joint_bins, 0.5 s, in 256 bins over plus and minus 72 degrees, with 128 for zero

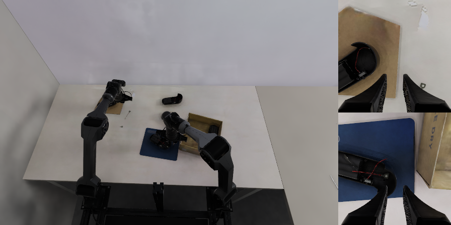R joints 41 110 -78 0 63 55, 270 -60 86, -1 -1 -100, -24 -97 1, 22. L joints -5 133 -117 5 58 -5, 542 264 73, 30 7 -95, -5 -99 -9, 23. Camera -166 -36 1053, 54 -1 -84, 2 -100 2

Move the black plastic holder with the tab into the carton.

128 128 128 128 128 128 57 133 135 116 130 126 115 59
